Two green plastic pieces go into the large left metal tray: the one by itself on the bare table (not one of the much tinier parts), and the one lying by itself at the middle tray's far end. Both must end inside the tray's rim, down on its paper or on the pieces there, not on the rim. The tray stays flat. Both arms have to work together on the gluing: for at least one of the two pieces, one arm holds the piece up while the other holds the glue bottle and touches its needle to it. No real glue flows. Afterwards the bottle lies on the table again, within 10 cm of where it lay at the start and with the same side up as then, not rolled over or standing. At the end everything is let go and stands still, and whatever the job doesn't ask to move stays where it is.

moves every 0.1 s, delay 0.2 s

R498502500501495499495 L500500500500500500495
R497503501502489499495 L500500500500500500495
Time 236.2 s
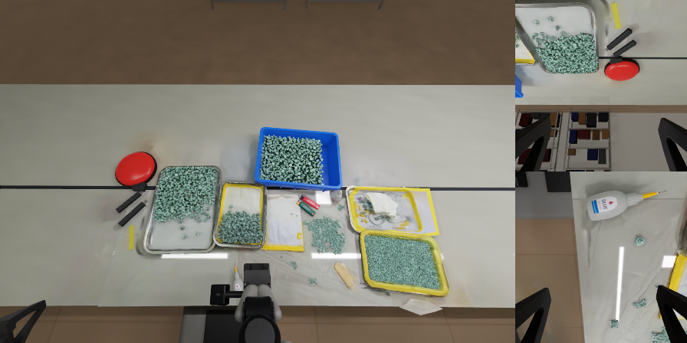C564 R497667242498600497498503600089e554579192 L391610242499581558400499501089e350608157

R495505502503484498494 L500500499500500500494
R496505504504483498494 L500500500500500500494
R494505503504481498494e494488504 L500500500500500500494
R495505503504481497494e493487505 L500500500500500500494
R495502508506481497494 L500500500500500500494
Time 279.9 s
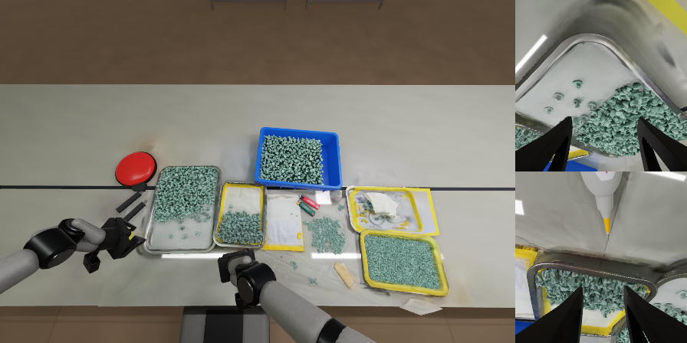C564 R482680268494596529402500480034e538576212 L401673281522595524426500568054e369572212

R496503513499502500500 L486499495
R495502513499502499500 L488498496500499500500
R495502512499502499500 L488497497
R495503512500502500500 L489497497
R496503513 L491498497
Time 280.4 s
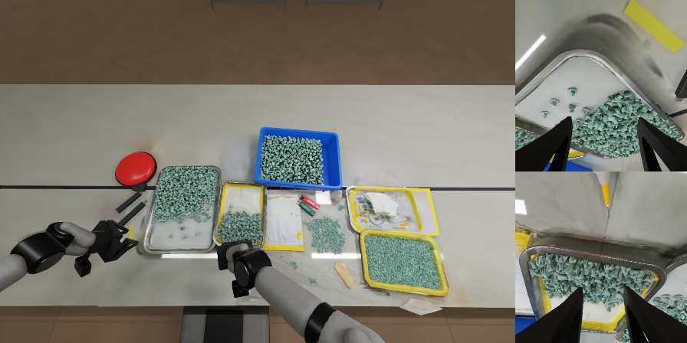C564 R480680274495596529401500483034e535578215 L396672280522594525425500566054e368571210

R496503513499502500500 L492498498500500501500
R495502513499502500500 L492498498
R495502512499502500500 L492498498501499500500e494501494
R495503512499502500500 L492498497e493502494
R496503513 L491499498
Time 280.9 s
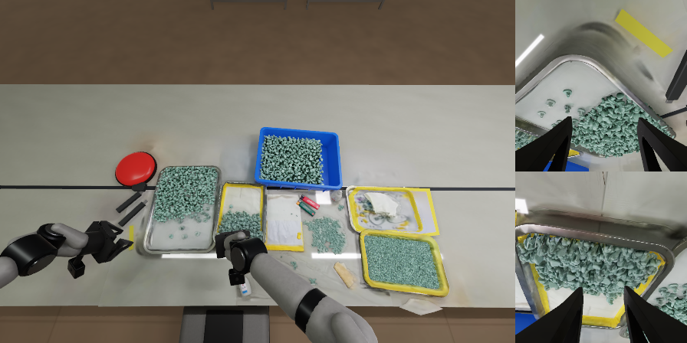C564 R479681281496596529401500487034e532581219 L393671279522594525424500565054e366570208

R495503512500502500500 L491502496
R495503512 L495502497
R495502513499502500500 L497501498
R495502513499502500500 L498501498
R494502512500502500500 L498502498
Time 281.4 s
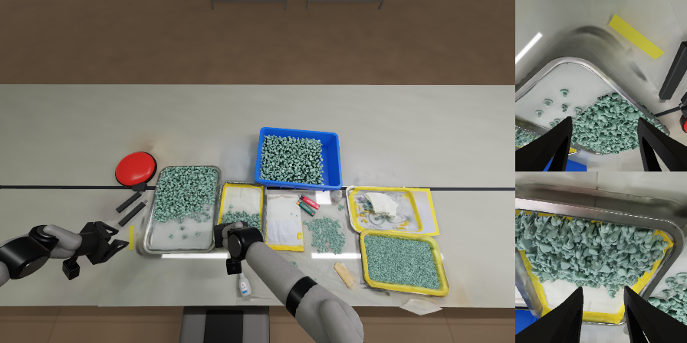C564 R478681289498595530400501491034e528583222 L391670279522594526424500565054e365570206

R494503512499502500500 L498502498
R495503512 L498502498
R495502513499502500500 L498501499
R494503512500502500500
R495504512
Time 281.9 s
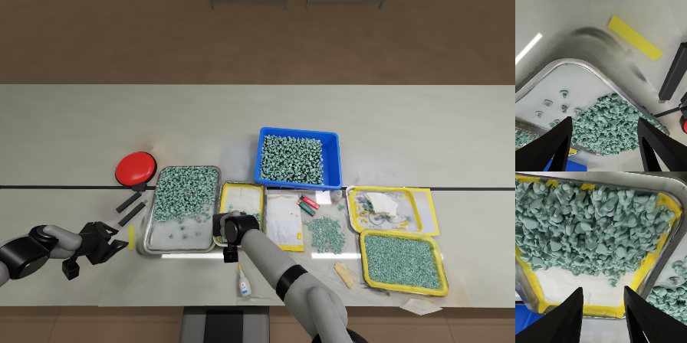C564 R476681296499595530400500494034e523586225 L390671279522594526424500565054e365570206

R495506511499501500500
R495506512499502500500
R494506511
R493506510500501500500
R494505509
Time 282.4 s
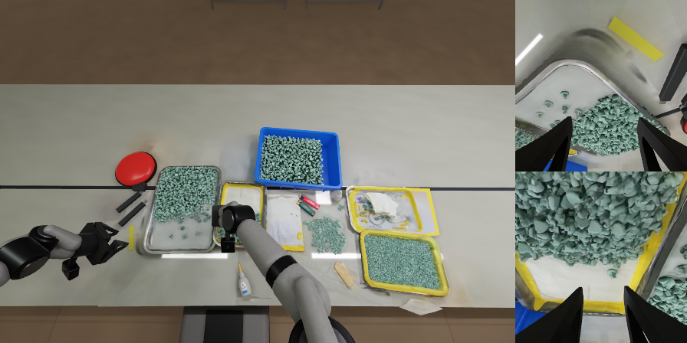C564 R474683303500595530400501498034e517589228 L390671279522594526424500565054e365570206

R495505508
R495504508499501501500
R495504506
R495503503
R496505502
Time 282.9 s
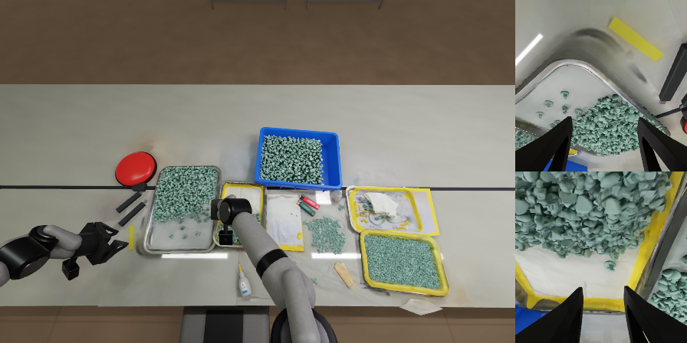C564 R473685308501595530400501501034e511592231 L390671279522594526424500565054e365570206

R498506502
R497507501
R496506501
R496505501
R497505501 Le496503498
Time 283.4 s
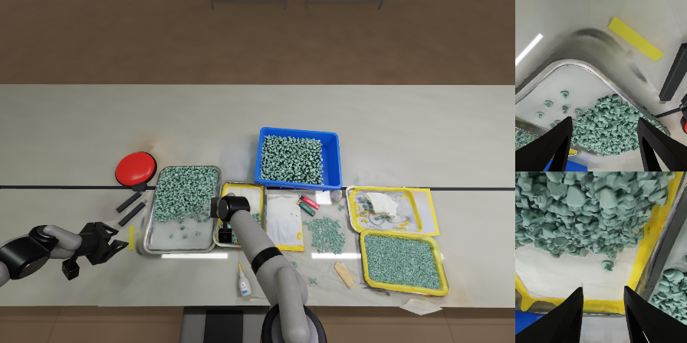C564 R472687309501595530400501501034e509594231 L390671279522594526424500565054e365570206

R497506501 Le496503498
R497506501 L500502497
R497506501 L500502497
R497506501
R497506501
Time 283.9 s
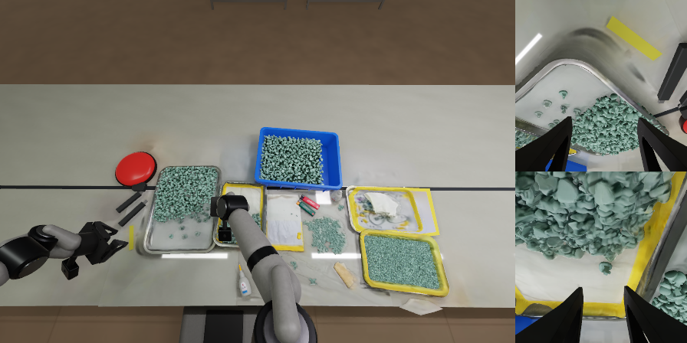C564 R472689311501595530400501501034e505596232 L390671279522594526424500565054e364571206

R496506500
R496505500
R497504500
R498503499
R498502499
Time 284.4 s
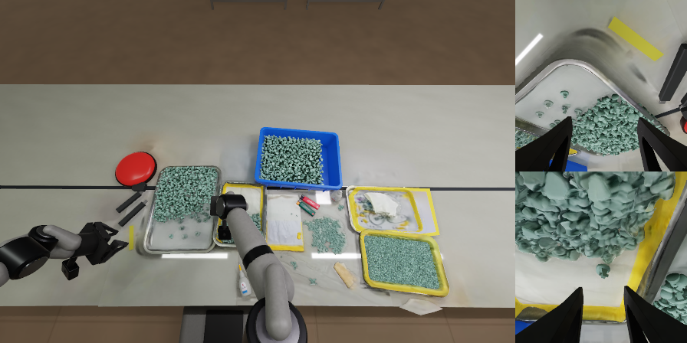C564 R471690312501595530400501501034e503597233 L390671279522594526424500565054e364571206

R499501499
R499501498
R499501498
hold
R500505501
R502510502501500500500
R501512501
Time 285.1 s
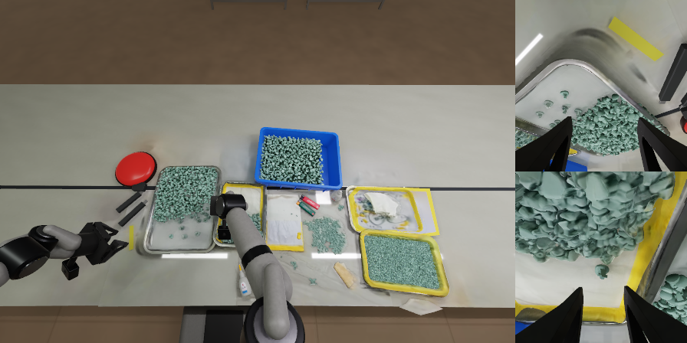C564 R471691312501595530400500500034e502597233 L390671279522594526424500565054e364571206

R499511501
R499508502
R497506502
R497505502
R498504502
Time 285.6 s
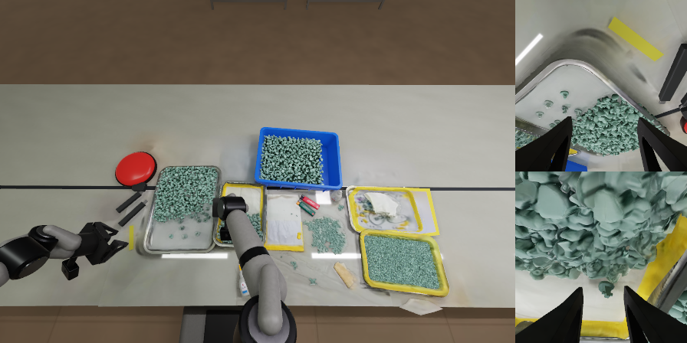C564 R472696312501595530400501500034e499600233 L390671279522594526424500565054e364571206

R499502501501500501495
R499500501501500501495
R500499502501501500494
R501499503501501500494
R501498503501501500494
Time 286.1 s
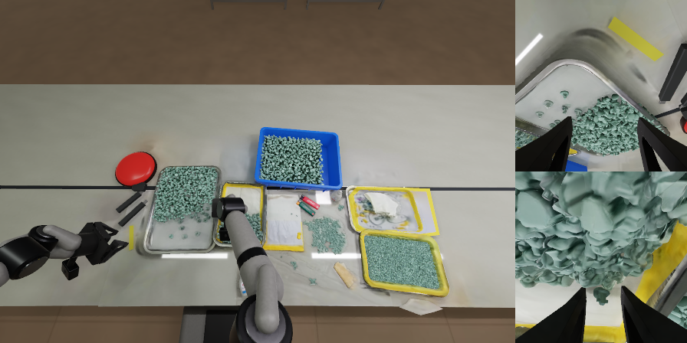C564 R471697312500595530400500500028e498601233 L390671279522594526424500565054e364571206

R501499501500500500494
R501499501500500500494
R501500501500500499494
R501500501500500500494
R499499500500500500494
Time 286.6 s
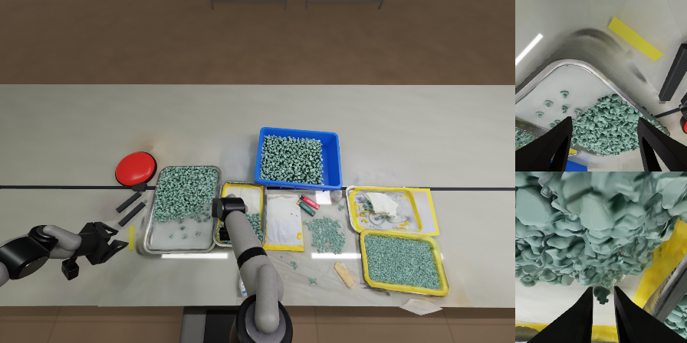C564 R472697313500595531400500500015e498601233 L390671279522594526424500565054e364571206

R498500499500500500495
R499500500500500500495
R500500500500500500495
R500500500500500500495
R501493500500500500507
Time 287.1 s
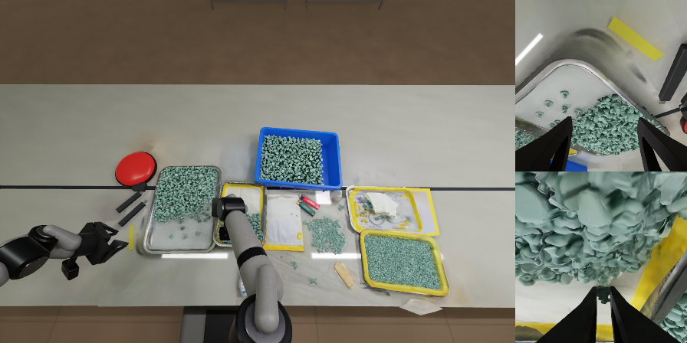C564 R471697313500595531400500501011e499600233 L390671279522594526424500565054e364571206

R501486500
R501477501
R503473502
R499477499
R496482497
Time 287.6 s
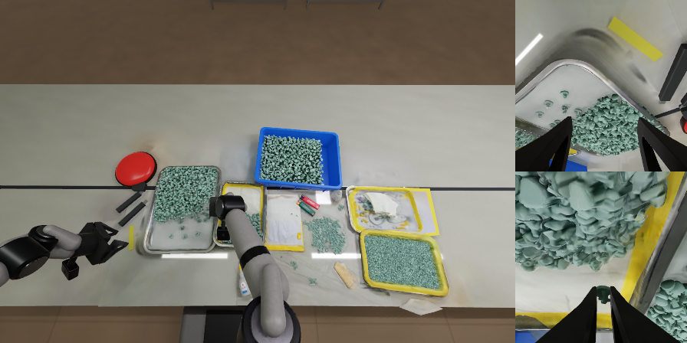C564 R469689312499595530400499500011e502597233 L390671279522594526424500565054e364571206

R497491498
R501496501
R505499501
R504500501
R503499501
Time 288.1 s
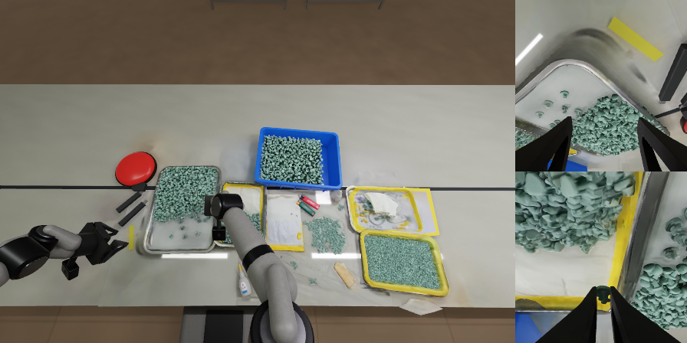C564 R467686311499595530400499500011e505594232 L390671279522594526424500565054e364571206

R502499502
R502499501
hold
hold
hold
hold
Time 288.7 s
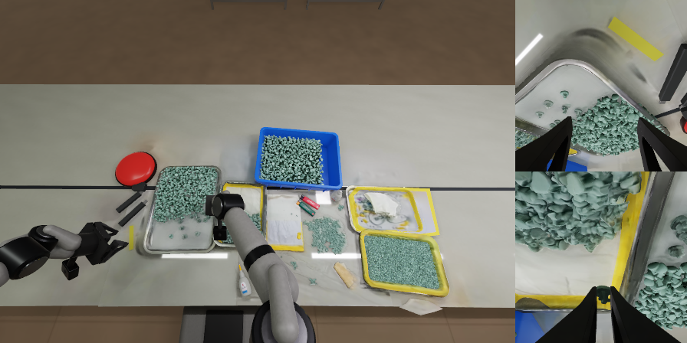C564 R468685311499595531400499501011e506594232 L390671279522594526424500565054e364571206

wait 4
R495500497
R490499494
R486499492
R487498493
R489499493
R491499495
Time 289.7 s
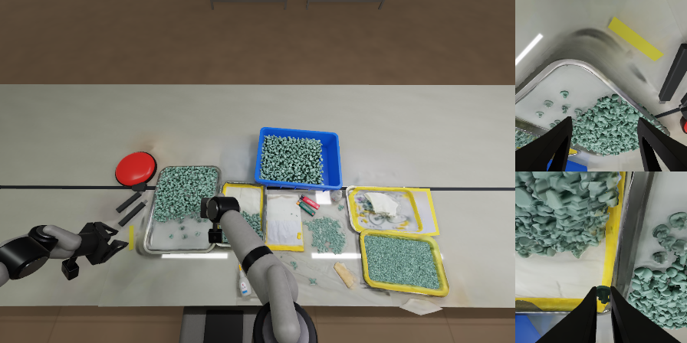C564 R463685308499595531400499500011e506594232 L390671279522594526424500565054e364571206

R489499495
R488499494
R486499492
R486498492
R487498493
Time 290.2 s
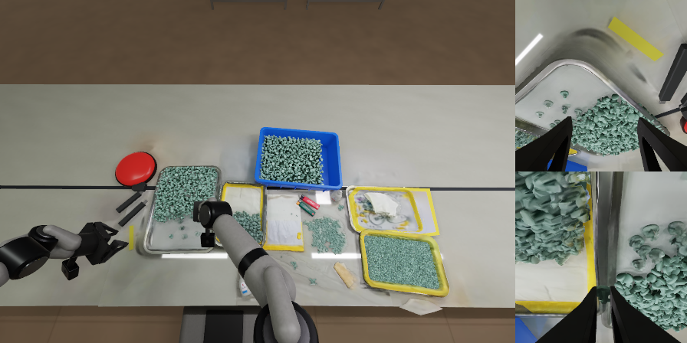C564 R458685305499595531400499501011e507594232 L390671279522594526424500565054e364571206

R487498493
R487499493
R486499492
R485499492
R484499492
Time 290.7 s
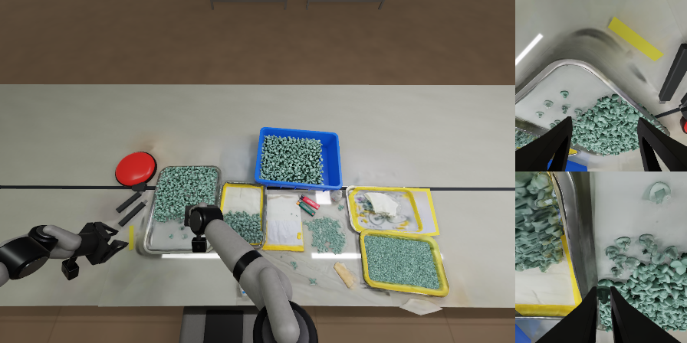C564 R452684301500595531400500501011e506594232 L390671279522594526424500565054e364571206

R483499492
R482499491
R481499491
R482499491
R482499490
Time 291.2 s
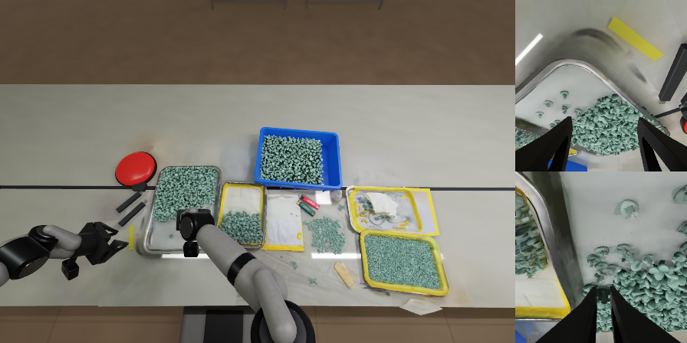C564 R446684298500595531400500501011e506594232 L390671279522594526424500565054e364571206

R482500490
R487500493
R488505494
R489509494
R487512492
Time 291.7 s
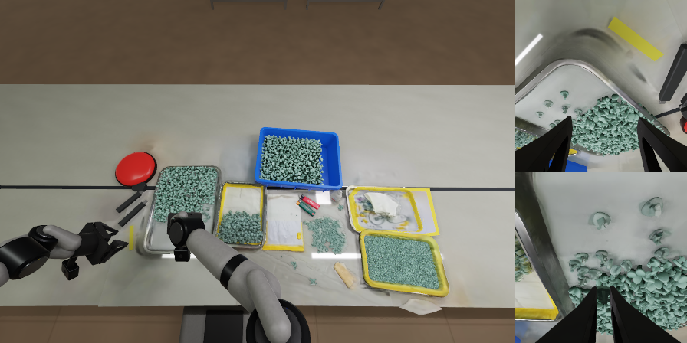C564 R441683296500595532400500501011e504595232 L390671279522594526424500565054e364571206

R490511494
R492510496
R493509496
R493508496
R493508496
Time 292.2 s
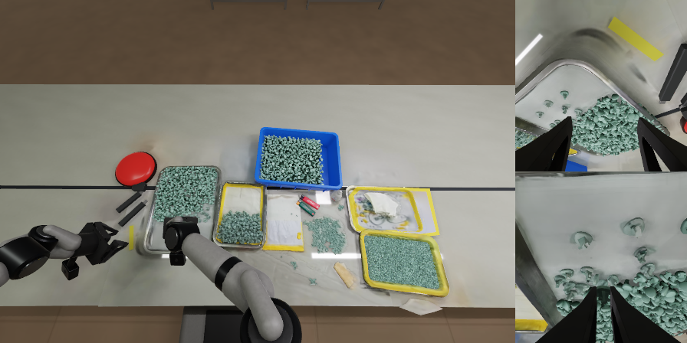C564 R437687293499595531400499501011e502598232 L390671279522594526424500565054e364571206

R494507497
R495506497
R497506499
R498506500
R497507500
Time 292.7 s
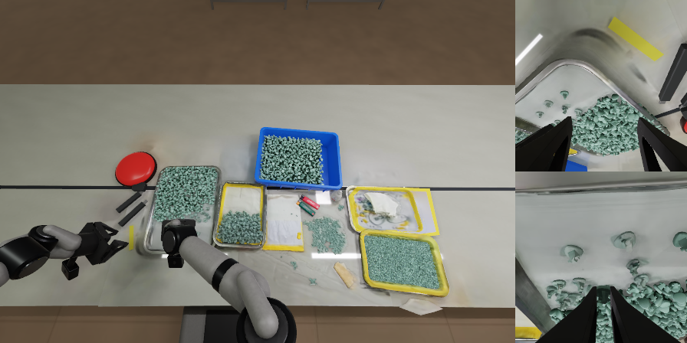C564 R435689292500595531400499501011e501599232 L390671279522594526424500565054e364571206

R496507499
R497507498
R497507499
R497507499
R496507499
